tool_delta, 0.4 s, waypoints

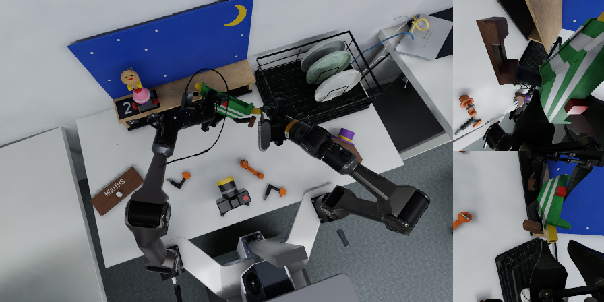R 116 807 349, -45 66 61, -10 -71 69, 34. L -12 852 399, 67 56 49, 23 -79 57, 58. Camera 1080, 0 96 28, 100 0 0

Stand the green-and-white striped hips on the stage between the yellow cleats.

R501501536500500500501 L500500500500500500459
